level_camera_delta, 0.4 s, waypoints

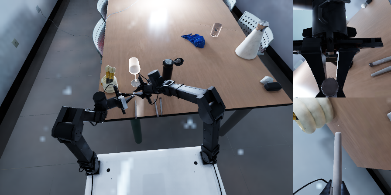R -82 743 553, -80 57 21, 37 73 -58, 9. L -97 721 515, 90 3 43, 26 76 -59, 10. Camera 881, -1 82 57, 100 2 0

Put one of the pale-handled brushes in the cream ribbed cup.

R500500500500499500515 L501500499500500500490
